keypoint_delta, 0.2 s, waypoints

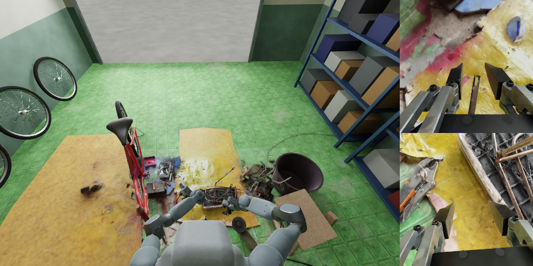R 175 1452 479, -43 90 12, 31 2 95, 53. L -159 1458 584, -43 85 30, 59 2 80, 32. Camera 1548, -1 74 67, 100 1 0

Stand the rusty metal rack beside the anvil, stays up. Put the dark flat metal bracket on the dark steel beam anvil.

R553496544507502482492500496 L533518468523506503509507503
